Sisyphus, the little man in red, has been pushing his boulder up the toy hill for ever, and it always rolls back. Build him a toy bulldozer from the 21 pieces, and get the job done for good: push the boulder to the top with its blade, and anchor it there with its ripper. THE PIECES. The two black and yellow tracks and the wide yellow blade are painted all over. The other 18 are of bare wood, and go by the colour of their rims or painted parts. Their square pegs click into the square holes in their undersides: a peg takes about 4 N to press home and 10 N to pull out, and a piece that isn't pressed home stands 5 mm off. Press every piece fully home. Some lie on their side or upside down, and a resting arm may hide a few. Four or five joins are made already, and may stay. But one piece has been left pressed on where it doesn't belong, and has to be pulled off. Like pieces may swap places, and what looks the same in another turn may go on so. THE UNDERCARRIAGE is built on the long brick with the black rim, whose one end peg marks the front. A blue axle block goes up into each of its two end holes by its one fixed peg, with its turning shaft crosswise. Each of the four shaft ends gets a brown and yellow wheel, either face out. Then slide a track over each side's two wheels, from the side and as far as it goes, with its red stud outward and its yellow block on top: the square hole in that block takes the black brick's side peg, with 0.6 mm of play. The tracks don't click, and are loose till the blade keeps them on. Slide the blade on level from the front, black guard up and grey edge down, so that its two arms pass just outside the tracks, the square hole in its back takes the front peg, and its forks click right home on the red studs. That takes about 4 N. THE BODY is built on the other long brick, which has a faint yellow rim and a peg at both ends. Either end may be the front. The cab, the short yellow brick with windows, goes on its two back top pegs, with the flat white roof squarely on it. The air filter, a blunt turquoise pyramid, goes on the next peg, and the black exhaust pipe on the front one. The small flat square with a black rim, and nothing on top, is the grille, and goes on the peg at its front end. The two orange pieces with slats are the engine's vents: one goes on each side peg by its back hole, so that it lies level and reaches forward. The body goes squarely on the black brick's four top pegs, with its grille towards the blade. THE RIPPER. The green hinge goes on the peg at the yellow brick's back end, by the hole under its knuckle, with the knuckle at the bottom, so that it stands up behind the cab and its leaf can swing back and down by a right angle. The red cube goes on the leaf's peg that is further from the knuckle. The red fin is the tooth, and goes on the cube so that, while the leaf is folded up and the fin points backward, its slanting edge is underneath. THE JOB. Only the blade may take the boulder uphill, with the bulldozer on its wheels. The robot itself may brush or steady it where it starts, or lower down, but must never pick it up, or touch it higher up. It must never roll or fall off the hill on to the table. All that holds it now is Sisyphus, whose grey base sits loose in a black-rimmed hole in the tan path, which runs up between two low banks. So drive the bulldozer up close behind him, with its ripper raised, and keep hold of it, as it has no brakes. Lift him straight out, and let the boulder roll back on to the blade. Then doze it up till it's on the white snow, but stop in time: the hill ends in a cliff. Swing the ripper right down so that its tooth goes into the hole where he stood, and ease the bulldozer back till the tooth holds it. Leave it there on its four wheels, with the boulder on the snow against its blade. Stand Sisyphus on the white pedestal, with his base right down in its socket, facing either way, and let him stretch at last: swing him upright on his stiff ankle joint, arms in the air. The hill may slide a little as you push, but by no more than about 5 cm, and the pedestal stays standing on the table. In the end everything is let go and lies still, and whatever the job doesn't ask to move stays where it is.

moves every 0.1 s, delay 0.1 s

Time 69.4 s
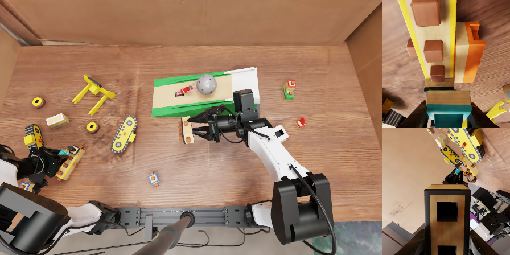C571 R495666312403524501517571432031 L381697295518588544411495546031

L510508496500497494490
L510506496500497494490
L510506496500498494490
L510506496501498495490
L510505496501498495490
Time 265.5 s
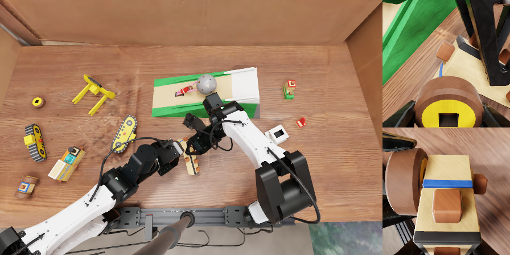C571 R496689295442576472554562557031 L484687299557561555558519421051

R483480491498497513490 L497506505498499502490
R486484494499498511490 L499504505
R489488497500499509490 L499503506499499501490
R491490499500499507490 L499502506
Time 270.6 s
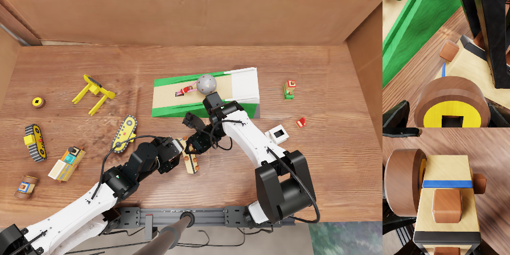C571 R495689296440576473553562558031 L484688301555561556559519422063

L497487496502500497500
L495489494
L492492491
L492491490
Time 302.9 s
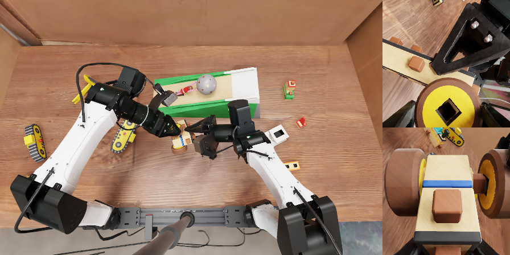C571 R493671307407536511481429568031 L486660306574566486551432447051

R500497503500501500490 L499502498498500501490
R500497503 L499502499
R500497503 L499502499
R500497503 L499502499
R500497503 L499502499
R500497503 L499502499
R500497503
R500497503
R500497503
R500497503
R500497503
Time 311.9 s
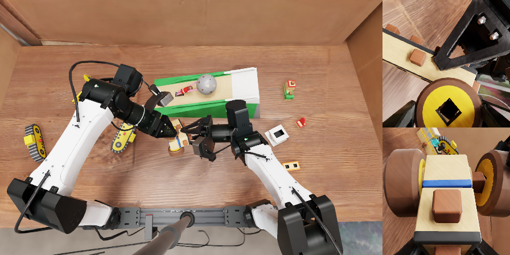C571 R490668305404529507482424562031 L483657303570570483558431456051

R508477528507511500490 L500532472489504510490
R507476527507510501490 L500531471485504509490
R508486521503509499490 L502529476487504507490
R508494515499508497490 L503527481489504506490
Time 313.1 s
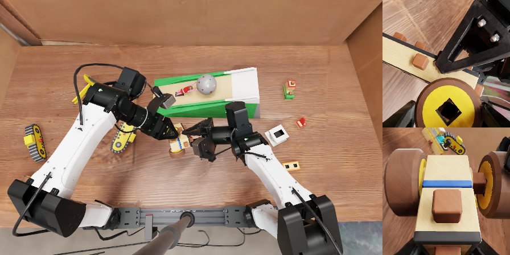C571 R491671304406533507480430569031 L484660304568571485558434452051

R505498511502504497490 L504506501500500499490
R505498511503504498490 L504504503501500499490
R504497511503504498490 L504505502
R504498510503504498490 L503505501
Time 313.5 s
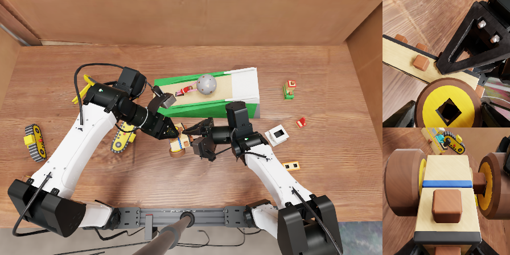C571 R491671304406533507481431569031 L484660304569571486558435451051

R504498510503503497490 L503505500
R504499510503503497490 L503505499
R504498510503503497490 L503505499
R504498510504503498490 L503505499
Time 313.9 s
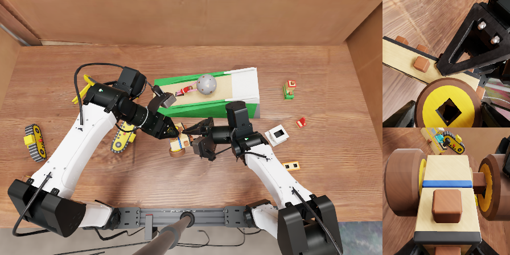C571 R491670304406533507481431570031 L484660304569571486558435451051

R504498510504503498490 L503505499
R504499510504503497490 L503505499
R504499510503503497490 L502505499
R504498509503503498490 L502504498
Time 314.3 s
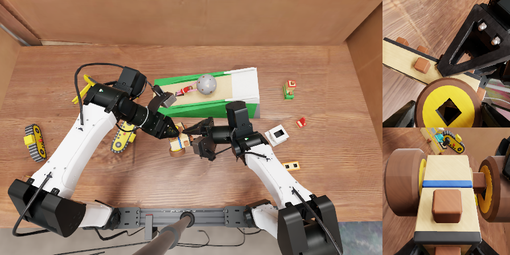C571 R491671304406533508481431570031 L485660305569571487558435451051

R504498509504503498490 L502503498
R504498509504503498490 L502503498
R504498509504503498490 L502503498
R504498509504503498490 L502503498
R504498509503503498490 L502503498
R503498508503502498490 L501503498
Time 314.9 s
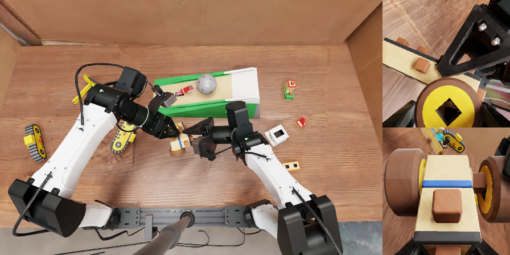C571 R491671304406534508481431570031 L485660305569571487558435450051

R502497507503502498490 L501502498
R502497507503502498490 L500502498
R502497508503502499490 L500502498
R502497507503502499490 L500502498
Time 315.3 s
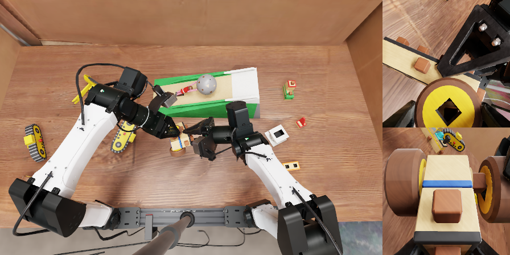C571 R492671305406534508481430569031 L485661305569571487558435451051

R502497507502502499490 L500501498
R502497507502502499490 L500501498
R502497507502502499490 L500501498
R502497507502502499490 L500501498
R502497507502502499490 L500501498
R502497507502502499490 L500501498
R502497506 L501501498
R501497506 L500501498
R501497505 L500501498
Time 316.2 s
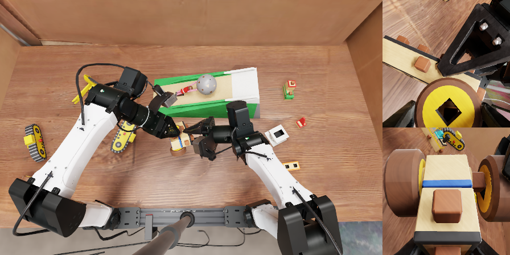C571 R492671305407534509481430569031 L485661305569571488558435450051

R501497505 L500501497
R501497505 L500501497
R501497505 L500502497
R501497505 L500502497
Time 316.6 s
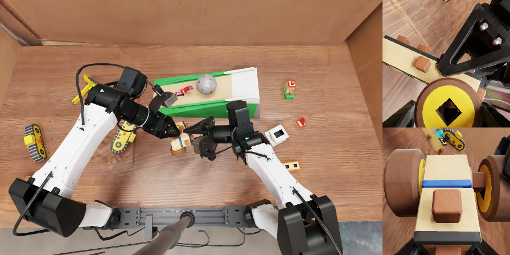C571 R492671305407535509481430569031 L485661305569571488558435450051

R500497505 L500501497
R500498504 L500502497
R500498503 L500502496
R500498503 L500502496
R500498503 L500502496
R500498503 L500502496
R500498503 L500502496
R500498503 L500502496
R500499502 L499500499499500500490
R500500500 L499498501
R500500500500500500490 L499498502
L499497502498495505490
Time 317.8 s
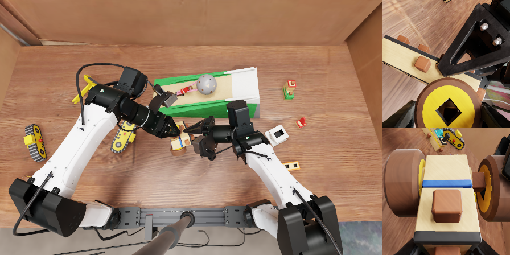C571 R492671306407535510481430568031 L485661306569571488558435450051

L498497501497490509490
L498496501496486513490
L497496500496484516490
R498498498 L496494499496483516490
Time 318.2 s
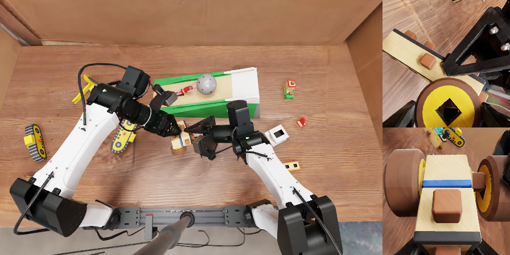C571 R493671306407536511481430568031 L485661307564576491567438458051

R498498497 L495493498496482516490
R498498497 L495493497495481516490
R498498497 L495492497495481516490
R498498497 L495492497495481516490
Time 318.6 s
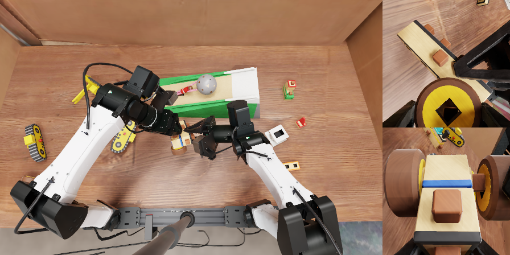C571 R493671306407535510481430568031 L485661306551586497582450473051

L496493498495481515490
R499502500 L497496499496486510490
R500503500 L497497499497491505490
R500503500 L498497499498495502490
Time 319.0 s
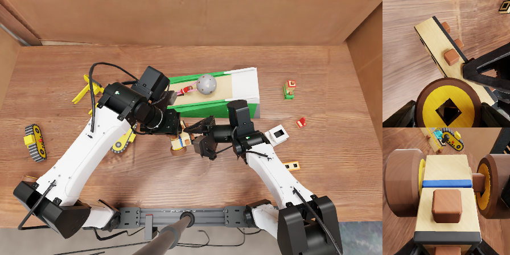C571 R492670306406534509481429568031 L484660306539592501591461487051

R500502500 L499498498499497501490
R499502500 L499497498
R499502500 L499497498
R499502500 L499497498
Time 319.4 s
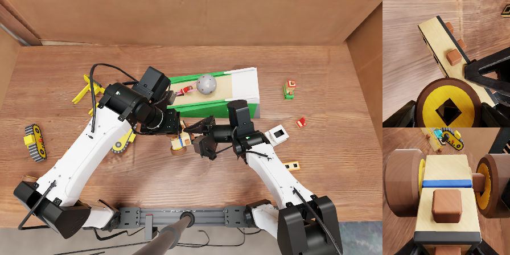C571 R492670306407534509481429568031 L484660306538592502592462491051

R499502499 L499497498
R499502499 L499497497
R500502500 L499497497
R500502499 L499497498
R499502499 L499497497
R499502499 L499497497
R499502499 L499497497
R499502499 L499497497
R499502499 L499497497
R500502499 L499497497
R500502499 L500497497
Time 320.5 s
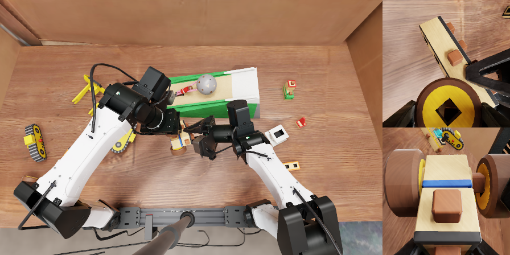C571 R492670306407534510481429568031 L484661306538593502592463491051

R500502499 L500497497
R500502499 L500497497
R500502499 L500497499
R500502499 L499498502500500500490
R500502499 L500492499
R500502499 L501486495498500500490
R500502499 L501486495
R501502499 L501489497
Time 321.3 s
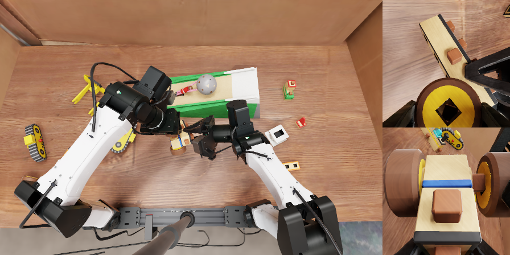C571 R492670306407534510481429568031 L484660306536593501593464491051

R501502499 L501495500
R501502498 L501498501
R501502498 L501500501501499499490
R501502498
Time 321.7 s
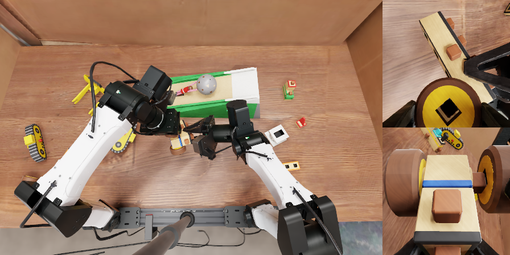C571 R492670306407535510481429568031 L484659305536593501593464491051

R501502498
R500501496 L500498498
R500500496 L500497498
R500500496 L500497498
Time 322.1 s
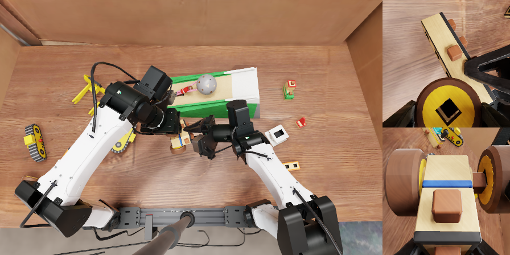C571 R492671307407536511481429568031 L484660306536593502593464492051

R500500496 L500497498
R500500496 L500498498
R500500496 L501498498
R500500496 L500498498
R500500496 L500498498
R500500497 L500497498
R500500497 L500497498
R500500497 L500497498
R500499497 L501497499
R500499497 L501497499
R499498497500498502490 L501497500
R499497498 L501497501
R499498499 L502496501501501498490
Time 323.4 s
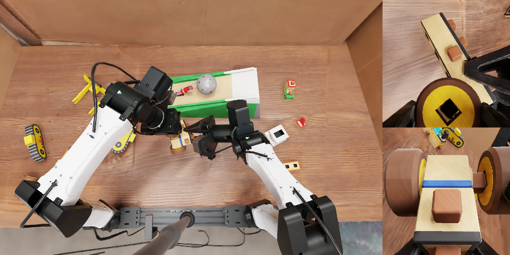C571 R492671306407535511481429568031 L484660306536593502593464492051

R499498500501500501490 L503496501501501497490
R499498500 L502496500
R499497500501499502490 L502496500
R499497499 L500497499500500498490
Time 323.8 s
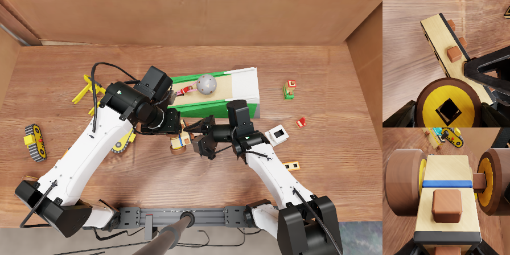C571 R492671306407535511481429568031 L484660306536593502593464492051

R499497498 L499498499500500499490
R499498498499499502490 L500498498
R499498499 L500497497499501498490
R499497500 L501497498
R499496500500499503490 L502497499
R498495500 L502497500500501498490
R498495500500499503490 L502497500
R499496499 L502497499
R499498499499500502490 L501498497
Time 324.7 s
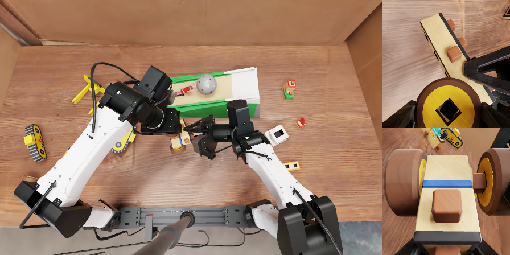C571 R492670307407535511481428567031 L484660306536593503593464492051

R499497499 L501498498
R499497498 L501498498
R499498498 L501499498
R499498498 L502499498
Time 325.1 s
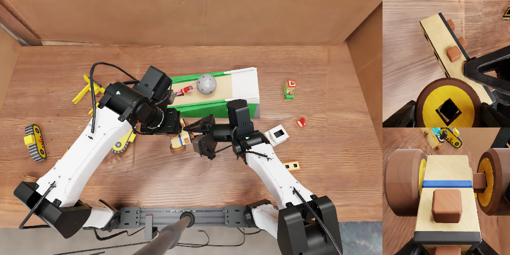C571 R492670307407535511481428567031 L484659306536593503593464492051

R499498498 L501499498
R499498498 L501499498
R499498498 L501499498
R499498498 L502499497
R499498498 L502499497
R499498498 L501499497
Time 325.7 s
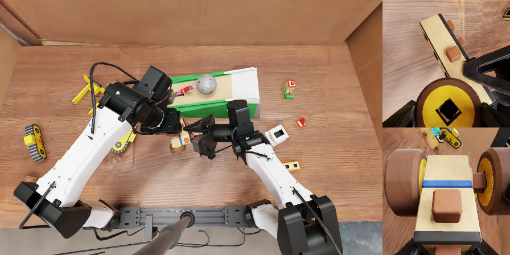C571 R492670307407534511482429568031 L484659306536593504593464492051

R500498499 L501499497
R500498499 L502500497
R500498499 L502500497
L501500497
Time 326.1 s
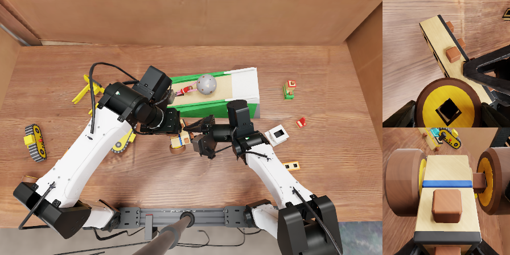C571 R492670307406534511483429569031 L484659306536593504593464492051

R500498499 L502500497
R500498499 L502500497
R500498499 L502500498
R499498499 L501500498
R499497499501498501490 L501500498
R500498500501499501490 L503499498498501498490
R500498501 L505498498498502496490
R500498501 L504499499498501497490
R499497500 L503499499498501498490
R499497499 L501500498
R499497498501498501490 L499501497498500500490
R500498499 L500501496497501499490
R500499499500499500490 L501500495497501499490
R499498500501499501490 L502500497498501498490
R499496501 L503499499499501497490
R499496501502499502490 L503499500
R499495501503499502490 L503499500
R500499500500499500490 L502500499
R500504497 L500500499499501499490
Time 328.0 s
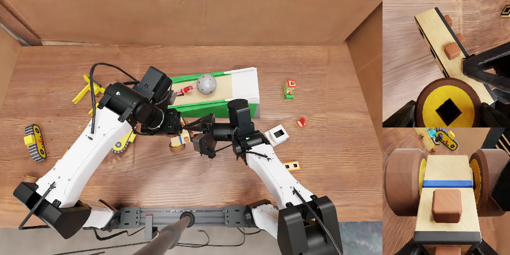C571 R492668307406532512484427567031 L485659305537593502592463492051

R500503498 L499500500
R500502499 L499499501
L499499501
R500502499 L499499502
L499499502
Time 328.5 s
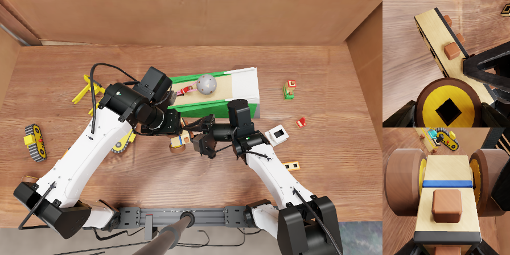C571 R492669307406532511484428567031 L485659305538593501592463492051

L500499502
L499499503
L499499504
L499499504
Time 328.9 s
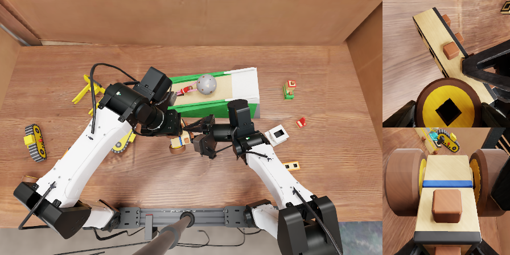C571 R492669306406532510483428568031 L485659304538593500592462491051

R500501502 L499499504
R500501502 L499499504
R499501502 L499499504
R499501502 L499499504
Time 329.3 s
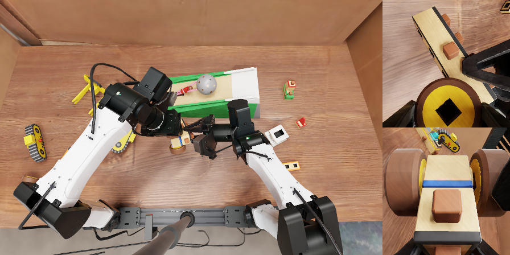C571 R492669306406532510483428567031 L485659304538593500592462491051

R499501502 L499499504
R500501502 L500499503
R500498504501501500490 L499501498499499501490
R499494506503502501490 L499503493496499503490
R499491507504502502490 L497505489494499504490
R500488509505502502490 L496506486492499505490
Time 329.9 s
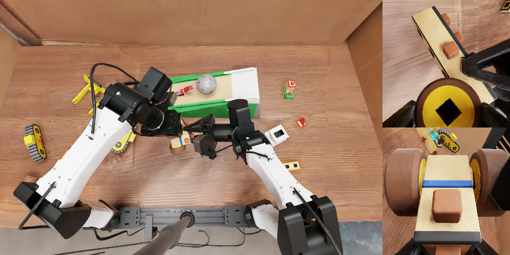C571 R492668306406532510483427567031 L485659304538593500592462490051

R500485510506502502490 L496509481490500505490
R500483512507503503490 L496512477488500506490
R501480515509504503490 L496514473486500507490
R501477516510504504490 L495516469484501508490
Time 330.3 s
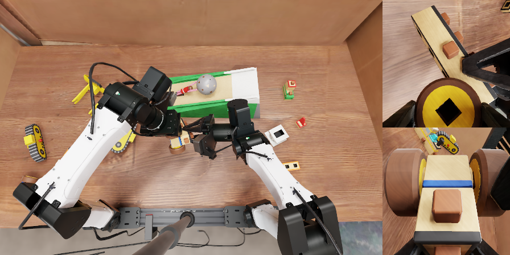C571 R491668306405531510483427566031 L484658304537593500592463490051

R502475518511504504490 L495519464484499508490
R503473519512505504490 L495522460484498507490
R503474519511505504490 L496522460479499506490
R504476520510506503490 L496524462474500505490
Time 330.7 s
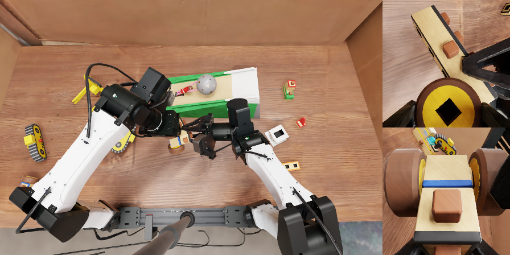C571 R490666306404528509484425564031 L484657304536593504593464491051

R505478520509507502490 L498526464473503508490
R506478521509507502490 L499526464473506510490
R506478521510507502490 L499526464479505510490
R506478521510507502490 L499525464485503510490
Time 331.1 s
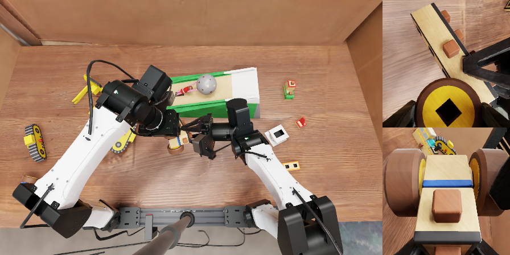C571 R490666306404528508484425564031 L483657303534594500594466491051

R506477521511507502490 L498525464483502508490
R506477521510507502490 L498525464480500505490
R506488515504506500490 L500523471483501503490
R506497510501506499490 L501521477486501502490
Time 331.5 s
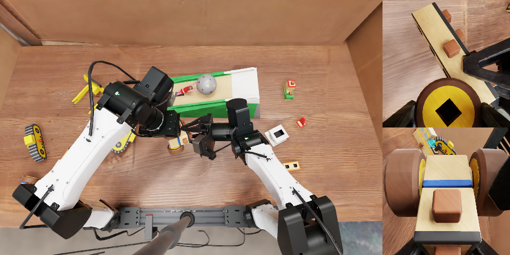C571 R490666306404528508483424563031 L483657303533594501594467491051

R506502507499505498490 L501519481488500502490
R506502507499505498490 L501517482489501502490
R505502506499504498490 L502513488492500501490
R505501506499504499490 L502510492495500501490
